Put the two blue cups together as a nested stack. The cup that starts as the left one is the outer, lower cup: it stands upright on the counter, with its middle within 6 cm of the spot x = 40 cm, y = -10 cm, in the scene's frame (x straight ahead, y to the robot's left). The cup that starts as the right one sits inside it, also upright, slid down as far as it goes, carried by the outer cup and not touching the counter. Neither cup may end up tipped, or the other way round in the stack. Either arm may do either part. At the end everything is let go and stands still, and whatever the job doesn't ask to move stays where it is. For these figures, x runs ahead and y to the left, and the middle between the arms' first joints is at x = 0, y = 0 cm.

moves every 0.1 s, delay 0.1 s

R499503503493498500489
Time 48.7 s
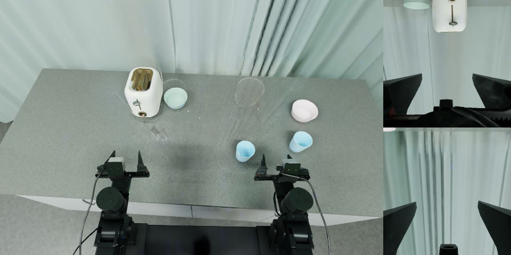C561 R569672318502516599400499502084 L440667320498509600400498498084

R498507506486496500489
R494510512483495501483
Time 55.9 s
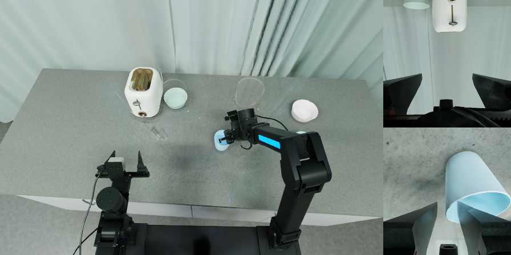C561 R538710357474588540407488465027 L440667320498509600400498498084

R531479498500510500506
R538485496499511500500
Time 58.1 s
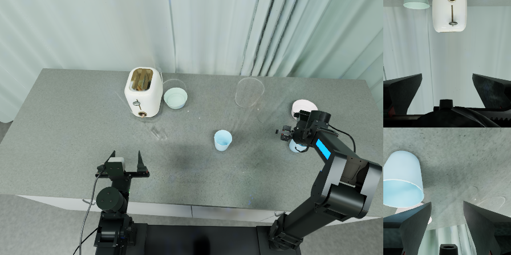C561 R601698350502587549404488526043 L440667320498509600400498498084

R523500498500507500500
R528501498500508500500
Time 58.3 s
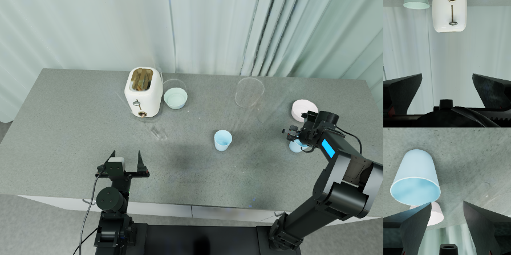C561 R605698350505587549405488530043 L440667320498509600400498498084

R534501497500510500500
R526500498501507500500
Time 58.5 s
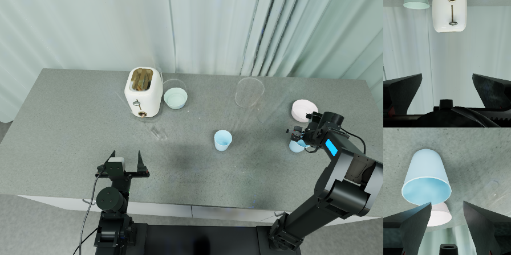C561 R611699349507587548407488535043 L440667320498509600400498498084

R520502499501506500500
R517503500501505500500
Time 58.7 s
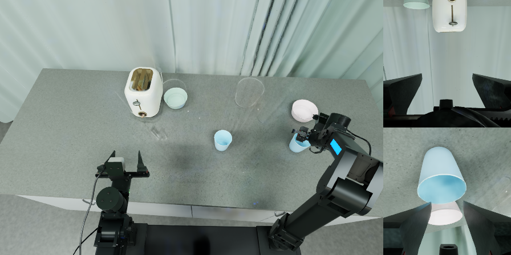C561 R616700348509587548409488539043 L440667320498509600400498498084

R515503501501505500500
R513502501501505500500
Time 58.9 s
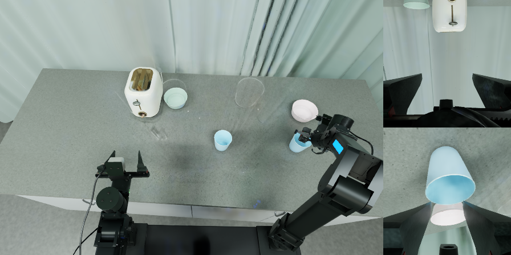C561 R619701348511587548410488542043 L440667320498509600400498498084

R511501501501504500500
R510501500500503499500
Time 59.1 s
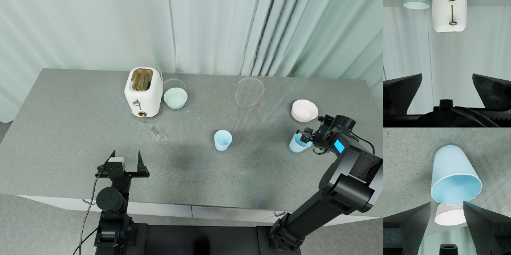C561 R621702348512587548411488544043 L440667320498509600400498498084

R509500501500503499500
R509501500500503499500
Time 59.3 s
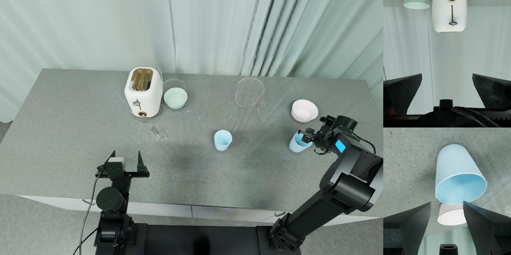C561 R623702347512587548412488545043 L440667320498509600400498498084

R510501500500504499500
R508500500500503500500
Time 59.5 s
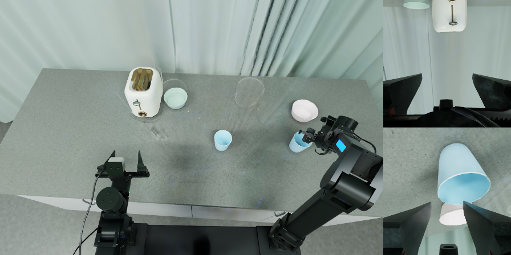C561 R624702347513587548412488546043 L440667320498509600400498498084

R505499501
R503498501
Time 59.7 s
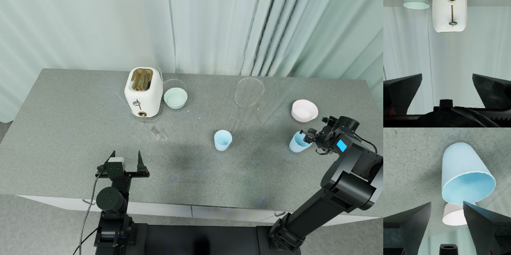C561 R625703347514587547413488547043 L440667320498509600400498498084

hold
hold
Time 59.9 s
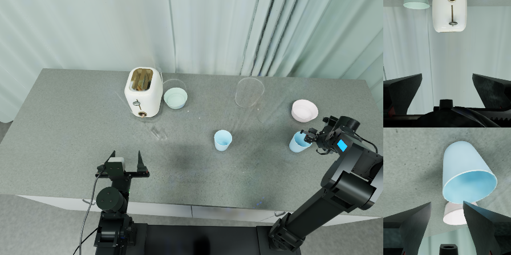C561 R625702347514587548413488547043 L440667320498509600400498498084

hold
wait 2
R500508501
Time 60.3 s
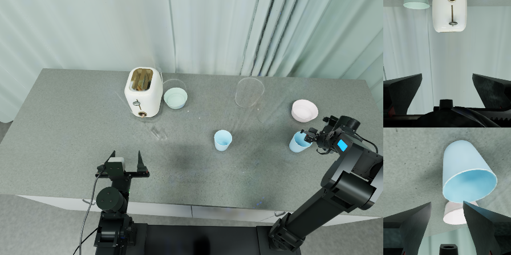C561 R626702348514587548413488548043 L440667320498509600400498498084

R500517502
R501521503
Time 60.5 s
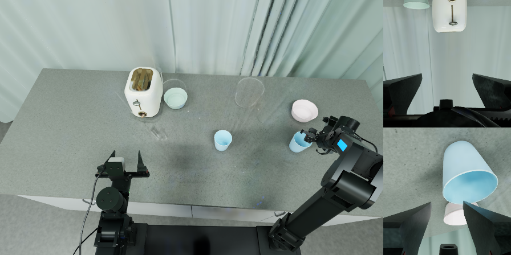C561 R626704348514587547413487548043 L440667320498509600400498498084

R501520504
R501514504501500498489
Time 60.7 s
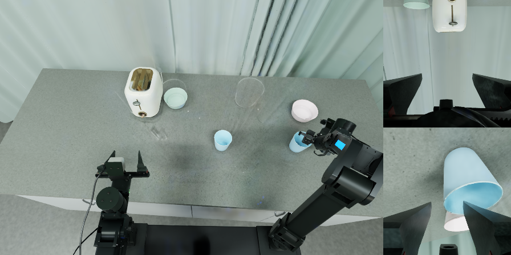C561 R626708348513587547413487548043 L440667320498509600400498498084

R501510503501500499489
R501505502501500499462
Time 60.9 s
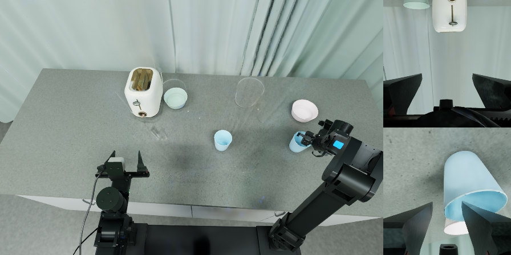C561 R625711348513587547413487548036 L440667320498509600400498498084

R501502501501501499467
R501500500500501499482
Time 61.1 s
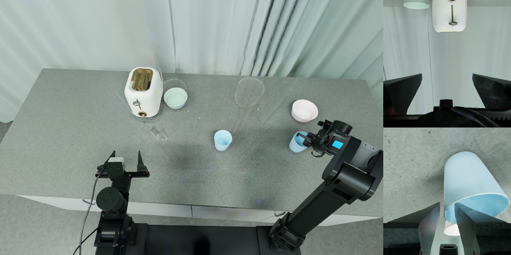C561 R626712349514587548413487548013 L440667320498509600400498498084

R500500500500500499495
R500500500500500500495
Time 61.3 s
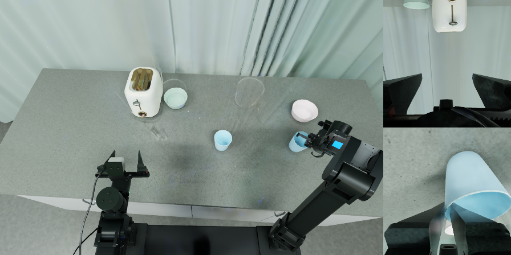C561 R626712349514587548413487548006 L440667320498509600400498498084

R500500500500500500495
R499488500500497499495
R497476500500494499495
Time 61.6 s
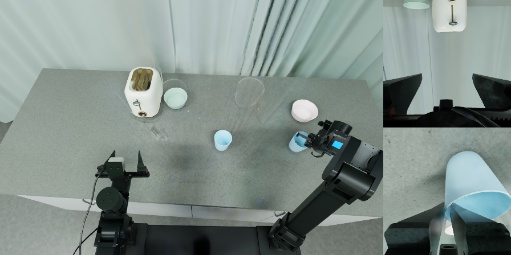C561 R626712349514587547413488548006 L440667320498509600400498498084

R482461502500489499495
R466455504501485500495
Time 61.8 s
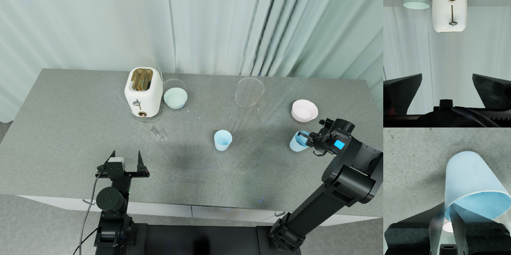C561 R625707348513587548412488545006 L440667320498509600400498498084

R457466504500485501495
R459478503500487501495
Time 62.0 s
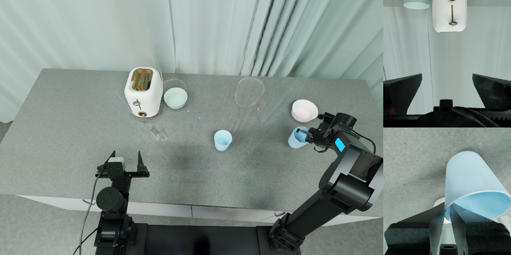C561 R618698350509587549408488537006 L440667320498509600400498498084

R462484501499489500495
R474488501500492500495
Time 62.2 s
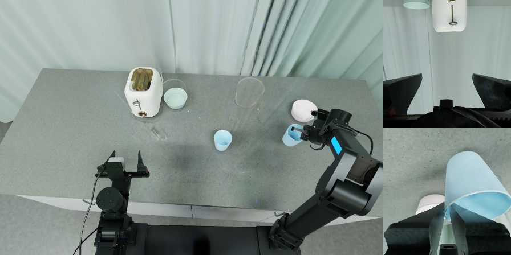C561 R611695350505587549405488530006 L440667320498509600400498498084

R474490501500492500495
R469490501500491500495
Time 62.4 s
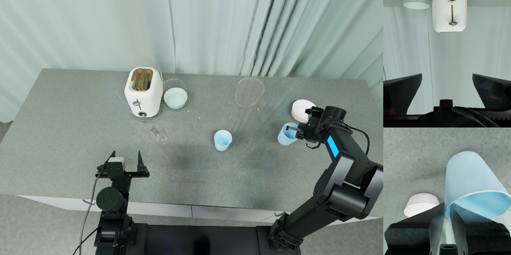C561 R606693351502587549404488526006 L440667320498509600400498498084

R461488503500489500495
R473491502500492500495
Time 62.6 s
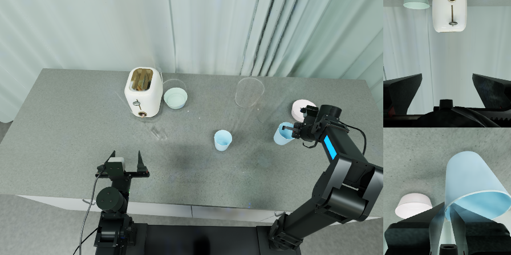C561 R600691351499587549403487520006 L440667320498509600400498498084

R473493501500492499495
R468491502501491499495
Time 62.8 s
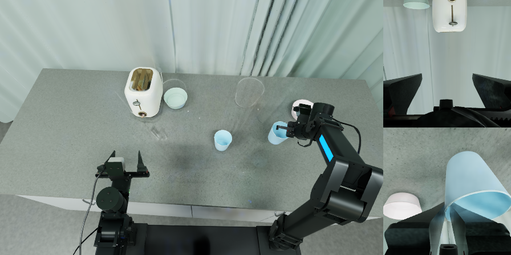C561 R594690352496588548402487515006 L440667320498509600400498498084

R460490503501489499495
R474494501500493500495
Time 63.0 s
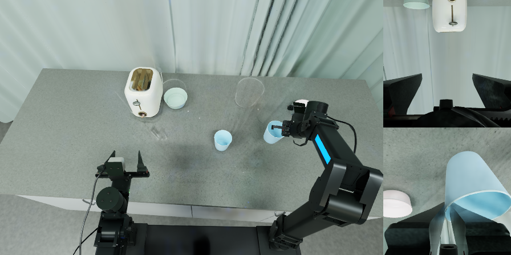C561 R588688353494587548401488509006 L440667320498509600400498498084

R475495501500493500495
R470493503501492500495
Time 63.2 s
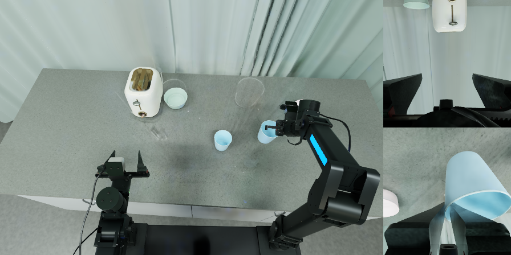C561 R583688353491588547401488504006 L440667320498509600400498498084

R460491504501489500495
R473492503501493500495
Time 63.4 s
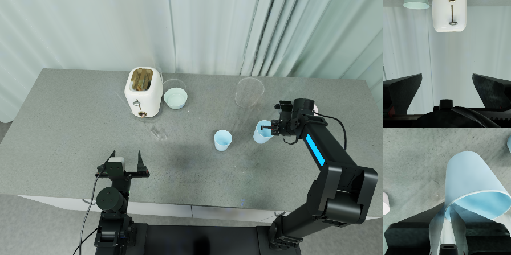C561 R576687353488588547401488498006 L440667320498509600400498498084

R474494502501494499495
R469494503501493499495
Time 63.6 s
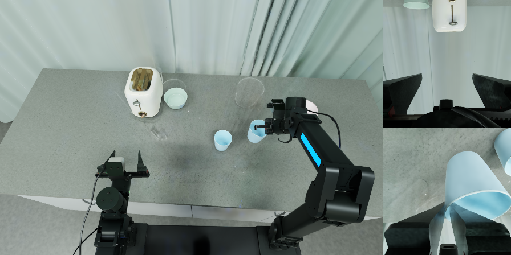C561 R571686354486588546401488493006 L440667320498509600400498498084

R461493504501490500495
R474495503501493500495
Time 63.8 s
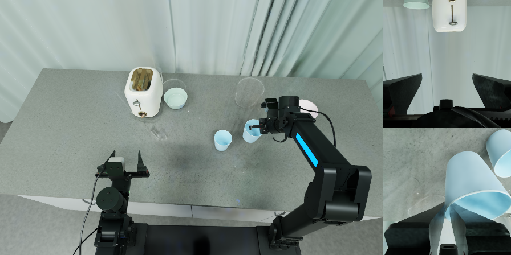C561 R564685354483588545402488487006 L440667320498509600400498498084

R475498502500494500495
R469498502500493500495
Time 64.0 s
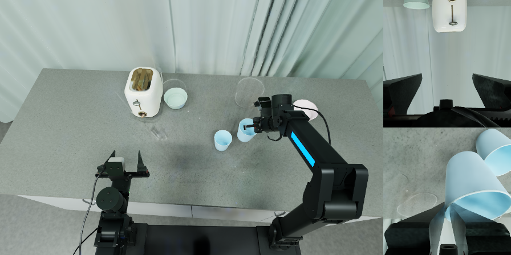C561 R559685355481587545402488483006 L440667320498509600400498498084

R463497503500491500495
R473498502500494500495
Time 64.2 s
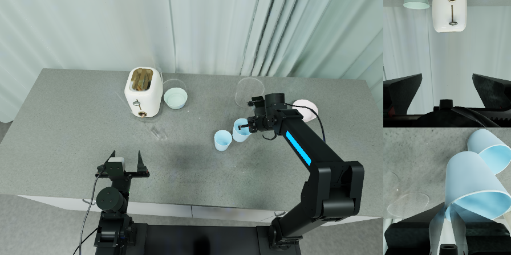C561 R553685355479588543403488477006 L440667320498509600400498498084

R480500502500495500495
R483500502500496500495
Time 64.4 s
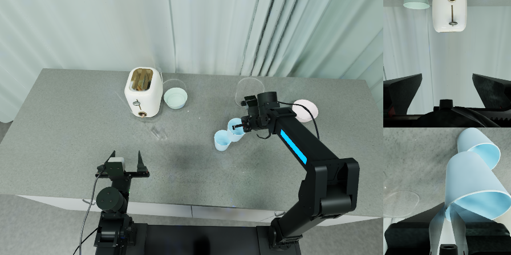C561 R548685356477588542404487473006 L440667320498509600400498498084

R482500502501496500495
R485500501501496500495
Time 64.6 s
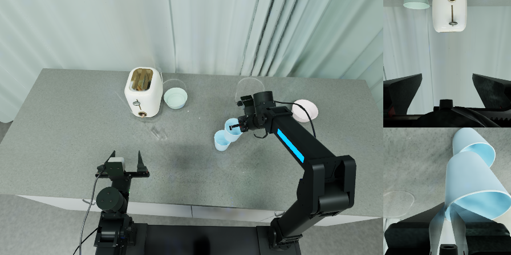C561 R545685356475588541405487471006 L440667320498509600400498498084

R488499502501497500495
R491498503
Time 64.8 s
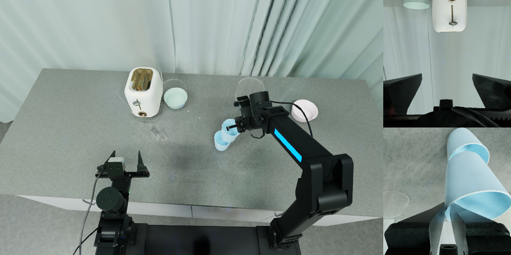C561 R542686356475588540406487468006 L440667320498509600400498498084

R491498503501498500495
R492499503501498500495
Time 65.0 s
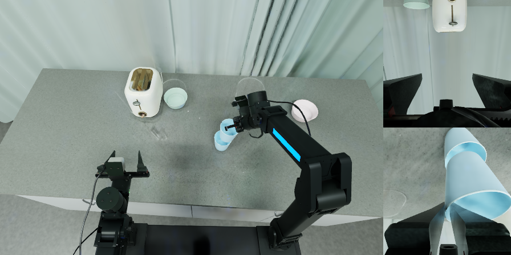C561 R540686356474588540406487467006 L440667320498509600400498498084

R492499502501498500495
R492499502501498500495
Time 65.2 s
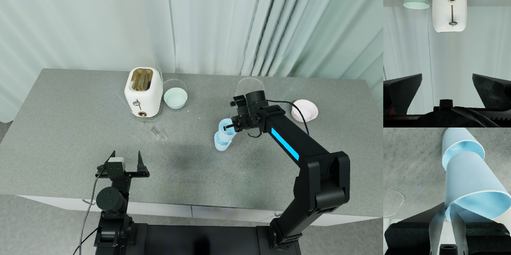C561 R539686356473588540407487466006 L440667320498509600400498498084

R495498502
R498498502
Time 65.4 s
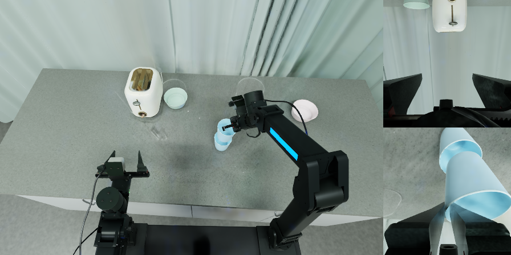C561 R538686357473588539407487465006 L440667320498509600400498498084

R499498502
R499498502
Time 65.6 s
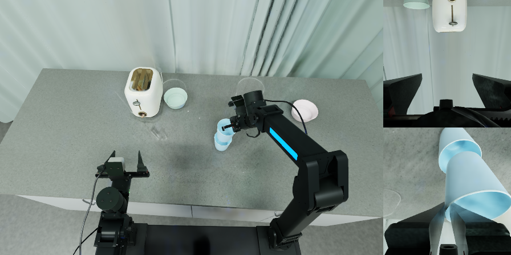C561 R538686357473588539407487465006 L440667320498509600400498498084

R499498502
R499499501
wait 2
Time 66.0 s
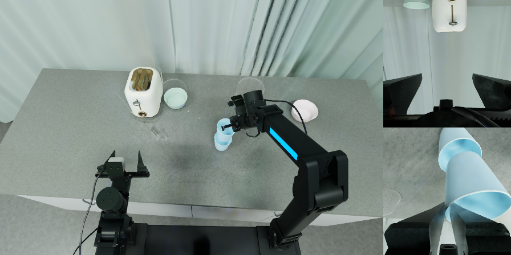C561 R537686357473588540407487465006 L440667320498509600400498498084

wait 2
R500511502500500499495
R499523503500500498495
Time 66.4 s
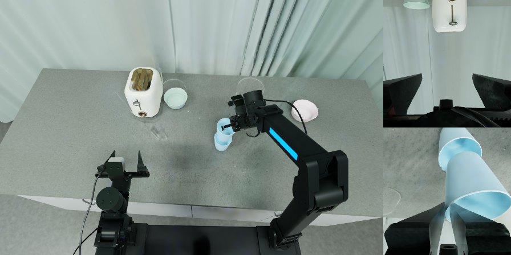C561 R537686357473587540407488465006 L440667320498509600400498498084

R500532502
R500533501500500498495
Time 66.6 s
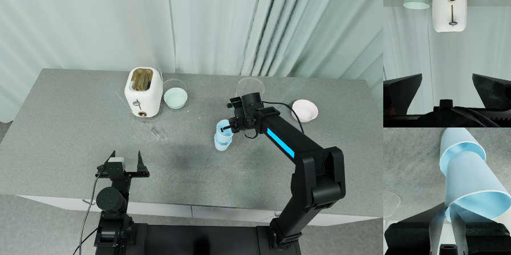C561 R537691357474588540407488465006 L440667320498509600400498498084

R500527502
R500523502
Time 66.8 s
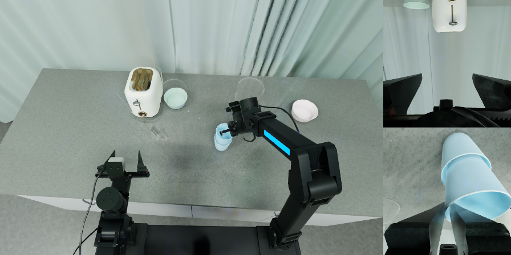C561 R537697357475589539407489465006 L440667320498509600400498498084

R500516502
R500512501
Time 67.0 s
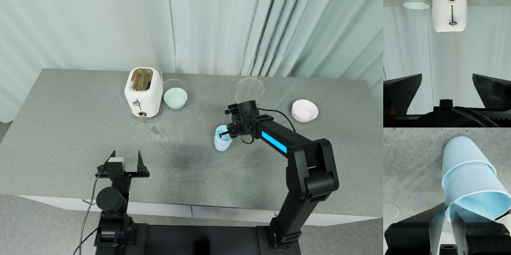C561 R537701357475588540407490465006 L440667320498509600400498498084

R500506501500499500516
R501503500500499500516
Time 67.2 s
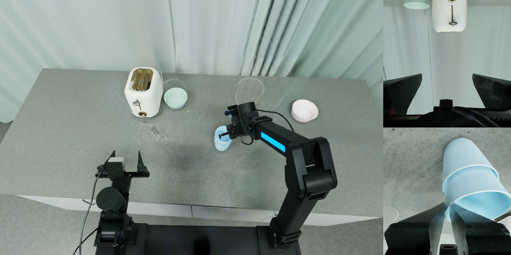C561 R537703358475588540407490465007 L440667320498509600400498498084

R501503499499500499512
R501502499
